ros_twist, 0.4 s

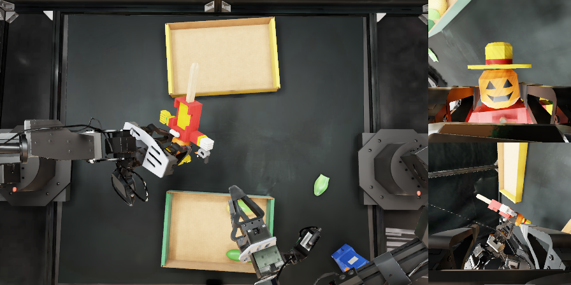R -59 -35 243, 86 31 -41, -43 1 -90, 67. L 52 78 130, 7 -61 -79, 56 68 -47, 43. Camera 1 3 847, 7 0 -100, 1 -100 0

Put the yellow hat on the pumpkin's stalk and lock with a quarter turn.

right_twist: {linear: {x: -0.061, y: -0.098, z: -0.026}, angular: {x: 0.27, y: 0.42, z: -0.04}}
right_gripper: {position: 0.067}
left_twist: {linear: {x: -0.006, y: 0.020, z: -0.030}, angular: {x: 0.40, y: -0.11, z: -0.29}}
left_gripper: {position: 0.030}
